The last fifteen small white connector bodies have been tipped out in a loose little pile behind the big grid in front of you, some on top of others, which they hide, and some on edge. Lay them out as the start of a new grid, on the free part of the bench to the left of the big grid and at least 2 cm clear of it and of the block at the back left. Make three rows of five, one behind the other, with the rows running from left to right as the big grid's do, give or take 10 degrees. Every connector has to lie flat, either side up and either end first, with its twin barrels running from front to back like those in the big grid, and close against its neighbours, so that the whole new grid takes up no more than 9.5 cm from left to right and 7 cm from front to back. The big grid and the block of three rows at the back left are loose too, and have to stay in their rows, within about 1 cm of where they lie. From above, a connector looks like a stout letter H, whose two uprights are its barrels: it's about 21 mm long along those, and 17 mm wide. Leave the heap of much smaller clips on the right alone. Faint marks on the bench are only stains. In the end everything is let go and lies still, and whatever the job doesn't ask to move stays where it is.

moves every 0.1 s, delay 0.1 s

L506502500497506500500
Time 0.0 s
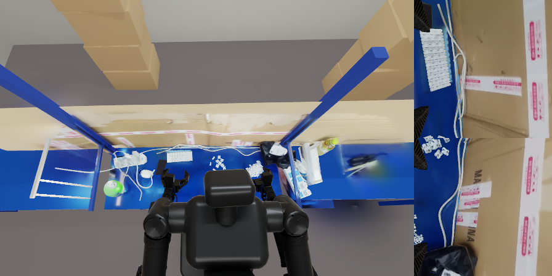C570 R563806313486559579598501517095e581731183 L450804313509557581599501488095e438733182

L511503499495512501500
L520503502492523503500e441507525
L529507501488532505500e425513544
L535506504487541510500
L541506505487545511500
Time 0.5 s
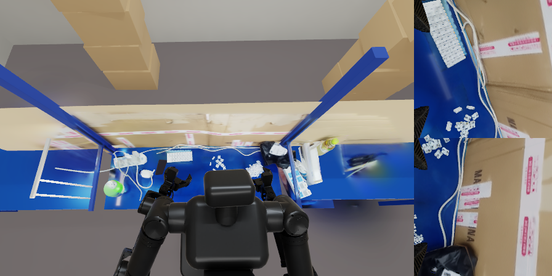C570 R563806313486559579598501517095e581731183 L462810309538575555583499444095e417737200

L543506508490547514500
L541507508493543515500
L524503509497528510500
L523504508498527511500
L528509503497532514500
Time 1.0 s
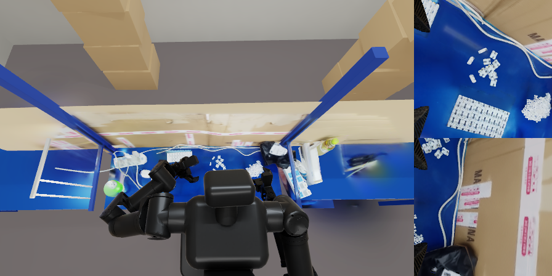C570 R563806313486559579598501517095e581731183 L480815309543589513532499405095e398742245

L527505505499528512500
L518503507501520509500
L508502504501509504500
L502500502
hold
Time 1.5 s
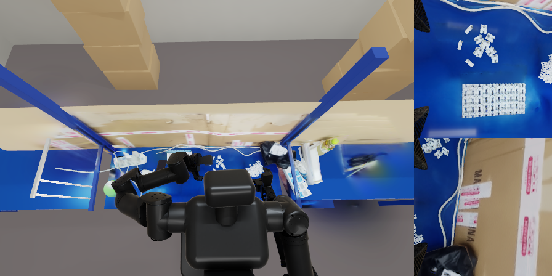C570 R563806313486559579598501517095e581731183 L488816311534594501503500400095e403741269

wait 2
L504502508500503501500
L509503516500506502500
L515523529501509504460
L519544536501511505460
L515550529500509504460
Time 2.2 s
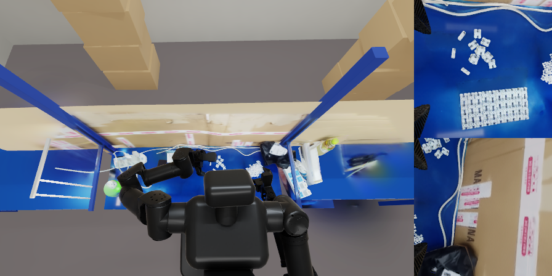C570 R563806313486559579598501517095e581731183 L494826320530595497490500400079e409742276

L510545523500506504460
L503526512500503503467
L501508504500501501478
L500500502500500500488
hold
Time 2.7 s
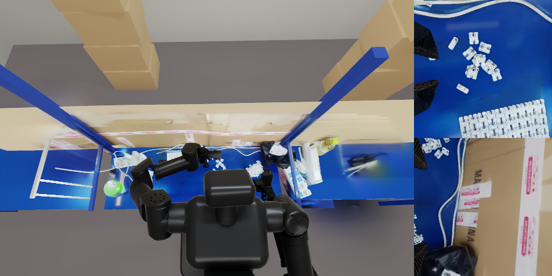C570 R563806313486559579598501517095e581731183 L496837326527596495485499401029e418745282

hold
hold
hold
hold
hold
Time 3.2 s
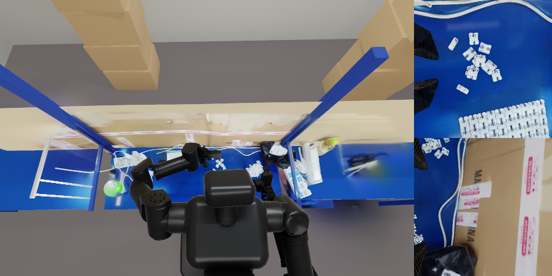C570 R563806313486559579598501517095e581731183 L496837326527596495485499401029e418746281

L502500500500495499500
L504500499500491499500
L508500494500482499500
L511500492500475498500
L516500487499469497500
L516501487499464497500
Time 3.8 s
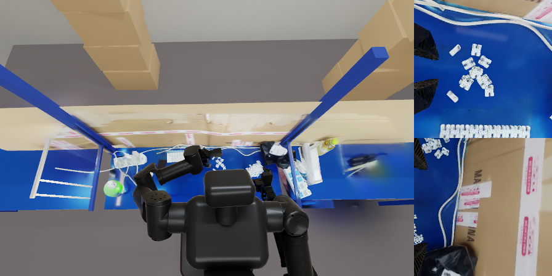C570 R563806313486559579598501517095e581731183 L499837327527596508523502403029e427754272

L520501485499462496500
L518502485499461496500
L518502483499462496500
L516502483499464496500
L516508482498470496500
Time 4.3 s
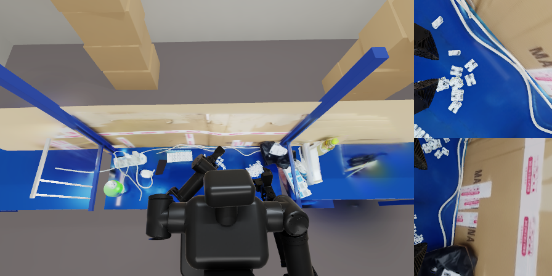C570 R563806313486559579598501517095e581731183 L507836323519594529579502439029e451766250

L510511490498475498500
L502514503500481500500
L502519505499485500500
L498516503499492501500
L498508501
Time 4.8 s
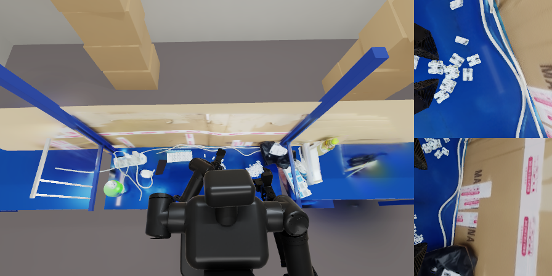C570 R563806313486559579598501517095e581731183 L511843322514594531592500460029e457766244

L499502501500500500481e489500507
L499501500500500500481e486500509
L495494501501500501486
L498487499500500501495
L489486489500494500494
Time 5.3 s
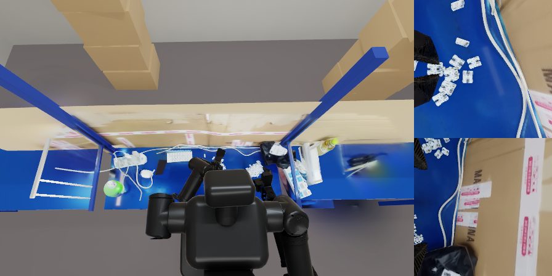C570 R563806313486559579598501517095e581731183 L510841322513594531592500460016e454766242

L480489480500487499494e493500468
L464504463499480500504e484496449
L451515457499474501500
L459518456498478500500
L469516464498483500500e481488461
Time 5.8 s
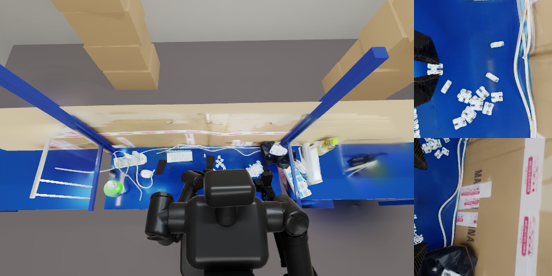C570 R563806313486559579598501517095e581731183 L494842308502594535600500495016e451764225

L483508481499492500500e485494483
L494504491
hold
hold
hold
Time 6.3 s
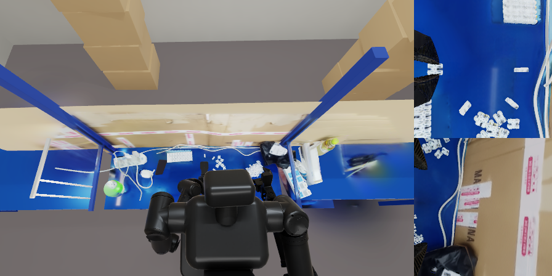C570 R563806313486559579598501517095e581731183 L490844303500594534600499502016e446762218

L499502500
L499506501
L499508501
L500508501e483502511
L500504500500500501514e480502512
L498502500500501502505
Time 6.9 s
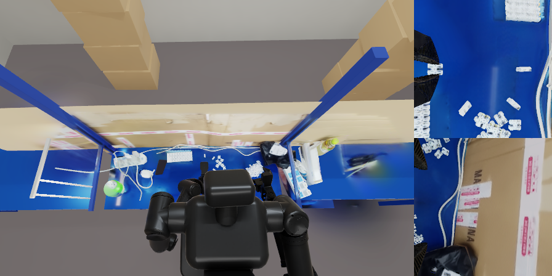C570 R563806313486559579598501517095e581731183 L489847304499594534600500502018e443762220

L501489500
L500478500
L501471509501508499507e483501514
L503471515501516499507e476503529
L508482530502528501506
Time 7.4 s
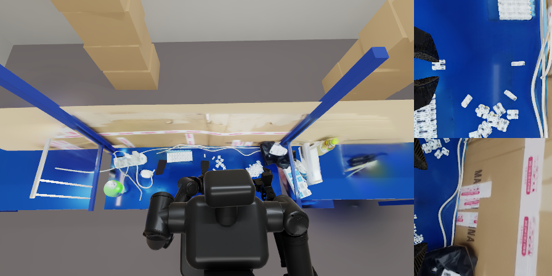C570 R563806313486559579598501517095e581731183 L490837305504594533599500490026e438762229

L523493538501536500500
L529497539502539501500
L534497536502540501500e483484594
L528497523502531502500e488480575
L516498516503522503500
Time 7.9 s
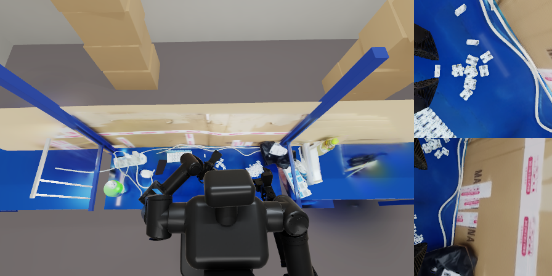C570 R563806313486559579598501517095e581731183 L506835319524594524573498432028e430761260

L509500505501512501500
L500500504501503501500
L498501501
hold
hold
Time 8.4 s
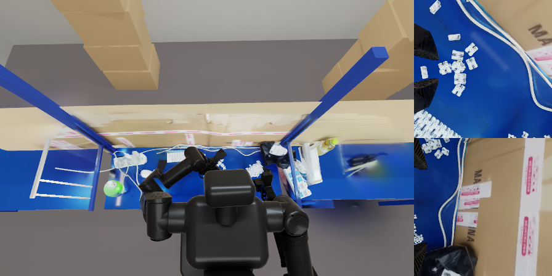C570 R563806313486559579598501517095e581731183 L509835320526594522566500425028e428756272

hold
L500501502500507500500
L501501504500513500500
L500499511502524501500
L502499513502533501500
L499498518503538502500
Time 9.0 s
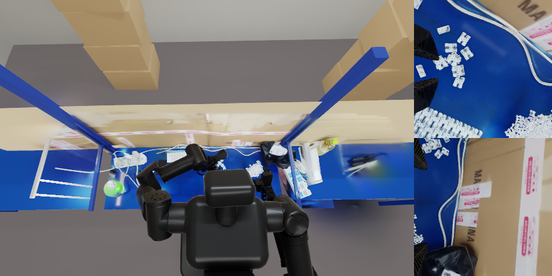C570 R563806313486559579598501517095e581731183 L511836321534593511538498407028e425748283

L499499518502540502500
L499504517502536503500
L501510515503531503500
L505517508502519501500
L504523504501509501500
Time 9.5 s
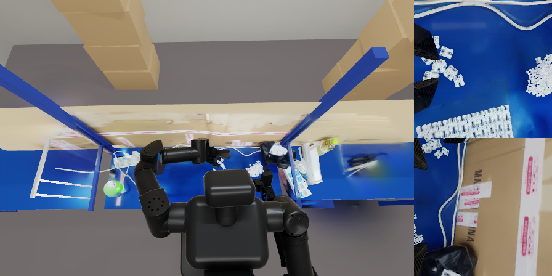C570 R563806313486559579598501517095e581731183 L514839327534594494481501402028e428733301

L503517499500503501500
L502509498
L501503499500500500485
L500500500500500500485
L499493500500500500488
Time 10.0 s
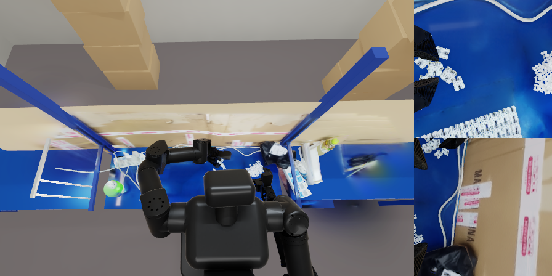C570 R563806313486559579598501517095e581731183 L515844327533594493478500402019e431733301

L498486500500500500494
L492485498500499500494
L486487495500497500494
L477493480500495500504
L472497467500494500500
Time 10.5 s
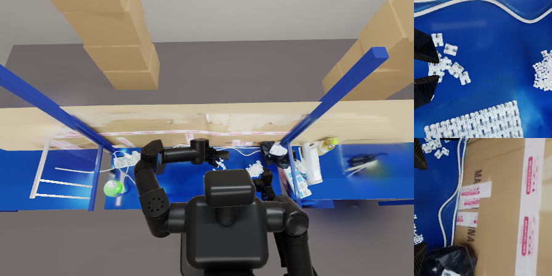C570 R563806313486559579598501517095e581731183 L509838324533594495482501402019e423732298

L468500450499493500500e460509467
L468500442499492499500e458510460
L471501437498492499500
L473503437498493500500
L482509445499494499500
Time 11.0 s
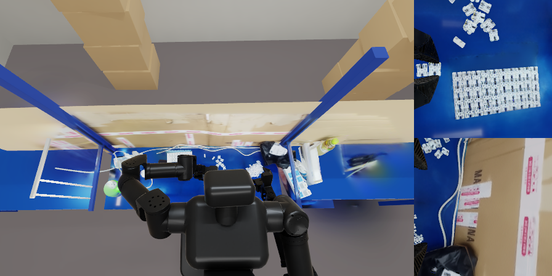C570 R563806313486559579598501517095e581731183 L493839298534594501497502400019e406734283

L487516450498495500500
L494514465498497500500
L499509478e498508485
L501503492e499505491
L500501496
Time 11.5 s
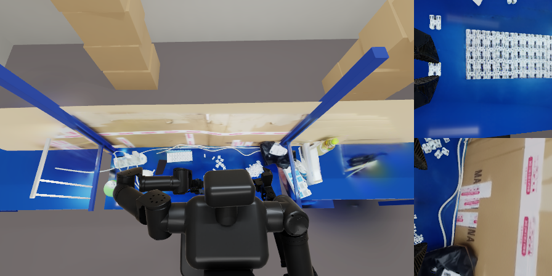C570 R563806313486559579598501517095e581731183 L490845283534594501501500400019e401737273

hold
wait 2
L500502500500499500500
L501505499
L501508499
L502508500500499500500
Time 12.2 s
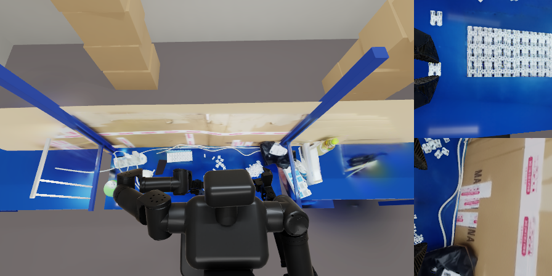C570 R563806313486559579598501517095e581731183 L490846283534594501503500400019e401738272

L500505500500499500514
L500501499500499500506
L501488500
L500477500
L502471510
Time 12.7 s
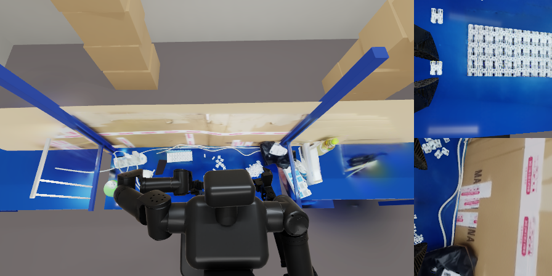C570 R563806313486559579598501517095e581731183 L490843282533594501504500400025e402738273

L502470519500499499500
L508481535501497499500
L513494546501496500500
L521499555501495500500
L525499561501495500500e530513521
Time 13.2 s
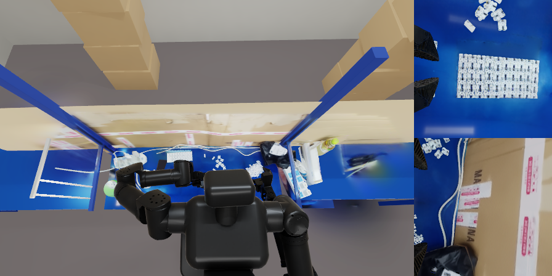C570 R563806313486559579598501517095e581731183 L495836299534594502509499400025e406737279

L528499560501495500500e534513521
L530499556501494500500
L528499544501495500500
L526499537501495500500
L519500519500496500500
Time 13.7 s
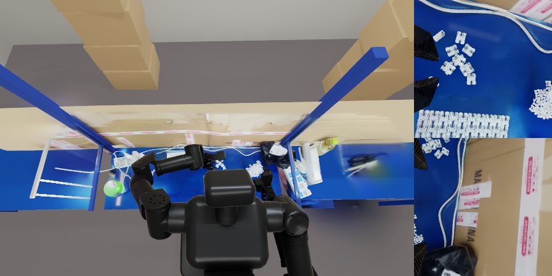C570 R563806313486559579598501517095e581731183 L508836324533594506517500402025e420742288

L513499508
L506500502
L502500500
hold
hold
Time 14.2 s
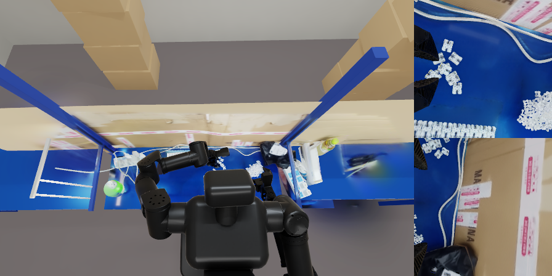C570 R563806313486559579598501517095e581731183 L512836326534594507519500402025e426745289

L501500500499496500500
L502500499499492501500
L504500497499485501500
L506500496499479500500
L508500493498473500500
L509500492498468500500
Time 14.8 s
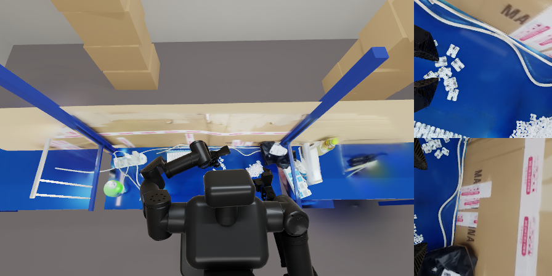C570 R563806313486559579598501517095e581731183 L512835328526595518549503413025e435753279

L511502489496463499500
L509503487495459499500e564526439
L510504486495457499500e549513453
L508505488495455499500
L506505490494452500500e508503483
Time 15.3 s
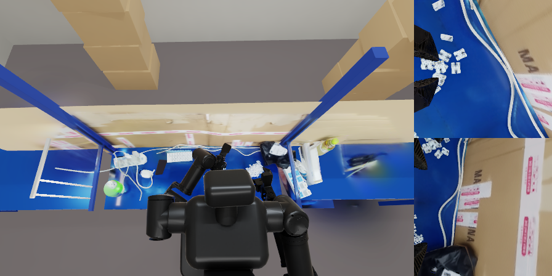C570 R563806313486559579598501517095e581731183 L516834326510595529593501464025e456765258

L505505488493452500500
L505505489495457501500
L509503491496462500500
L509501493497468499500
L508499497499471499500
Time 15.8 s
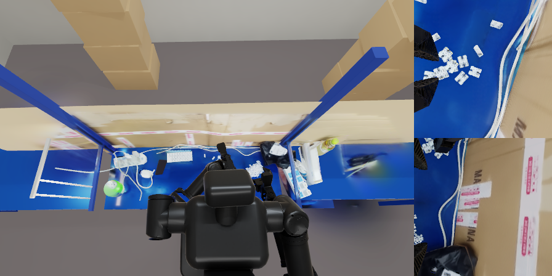C570 R563806313486559579598501517095e581731183 L518836322491598520591500541025e459765255

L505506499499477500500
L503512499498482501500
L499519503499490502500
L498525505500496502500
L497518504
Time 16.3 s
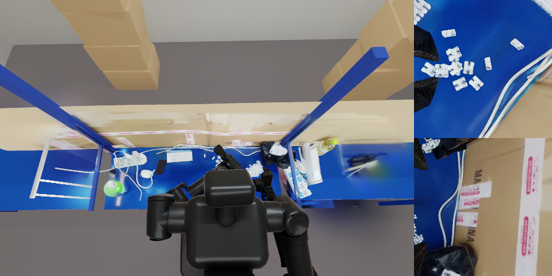C570 R563806313486559579598501517095e581731183 L519844323487598516575500566025e460764261

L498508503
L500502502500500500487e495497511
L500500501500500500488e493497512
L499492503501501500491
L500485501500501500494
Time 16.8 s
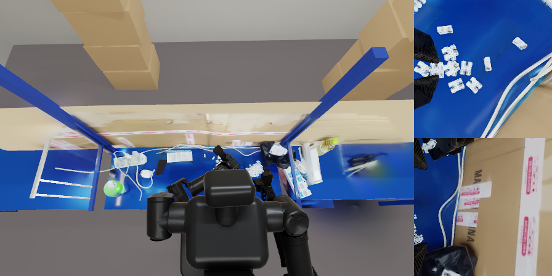C570 R563806313486559579598501517095e581731183 L519845323486598515575500566019e458763266

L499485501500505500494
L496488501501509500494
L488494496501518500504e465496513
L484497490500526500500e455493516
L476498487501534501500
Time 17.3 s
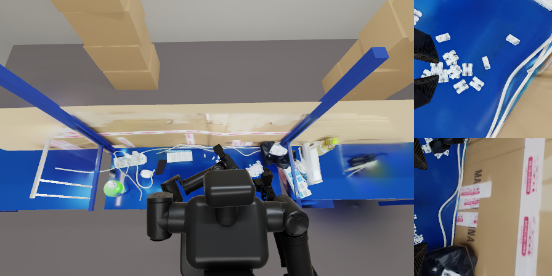C570 R563806313486559579598501517095e581731183 L515841320491598518589501545019e446761269

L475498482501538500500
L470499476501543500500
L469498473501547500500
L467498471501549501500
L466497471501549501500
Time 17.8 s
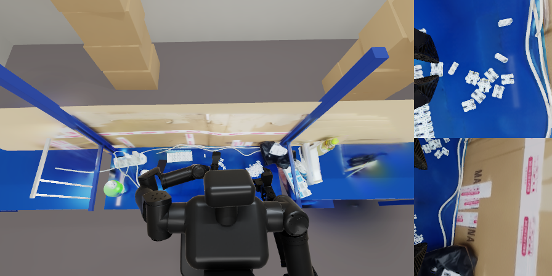C570 R563806313486559579598501517095e581731183 L502841306508598519594499465019e421751276

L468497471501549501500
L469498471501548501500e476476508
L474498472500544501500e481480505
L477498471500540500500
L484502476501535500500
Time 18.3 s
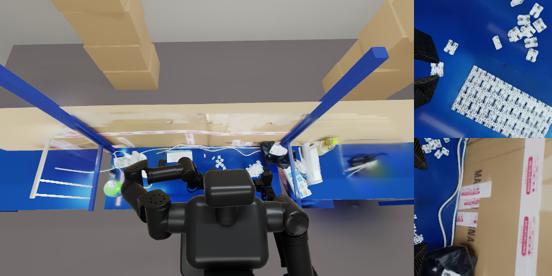C570 R563806313486559579598501517095e581731183 L488841291520598507536500407019e409739281

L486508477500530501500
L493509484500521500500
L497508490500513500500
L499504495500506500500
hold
